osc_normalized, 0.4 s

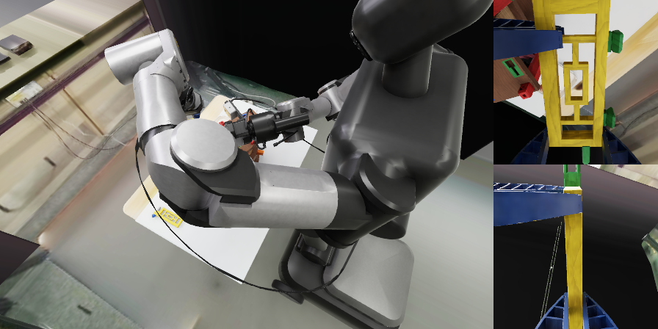R 416 154 363, 75 66 -8, 12 -25 -96, 10. L 481 109 392, 14 -26 -95, 76 65 -7, 40. Camera 104 436 910, 24 -45 -86, -88 -47 0

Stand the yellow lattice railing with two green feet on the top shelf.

[0.000, 0.000, 0.000, 0.000, 0.000, 0.000, 1.00, -0.002, -0.003, -0.002, 0.004, -0.007, 0.001, -0.07]
